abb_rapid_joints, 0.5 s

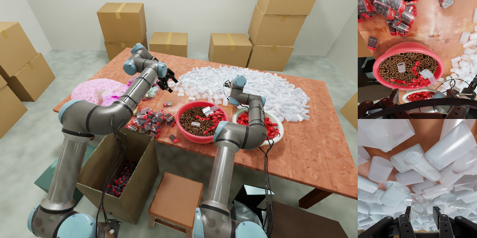R joints 74 -11 21 -147 -84 -6, 1069 -437 78, 73 -9 -68, 12 99 0, 45. L joints 73 -40 38 -92 -135 92, 779 6 275, -16 -69 -70, 95 -31 10, 88. Camera -129 -55 952, 69 3 -73, 4 -100 0
T_ROB_R: MoveAbsJ [74.3,-11.2,21.3,-146.7,-83.7,-5.6], vmax, fine, tool0;
T_ROB_R: g_MoveTo 44.6;
T_ROB_L: MoveAbsJ [72.8,-39.7,37.8,-92.4,-135.0,91.6], vmax, fine, tool0;
T_ROB_L: g_MoveTo 87.6;

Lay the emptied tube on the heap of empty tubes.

T_ROB_R: MoveAbsJ [74.2,-16.8,26.8,-146.9,-83.6,-5.7], vmax, fine, tool0;
T_ROB_R: g_MoveTo 87.6;
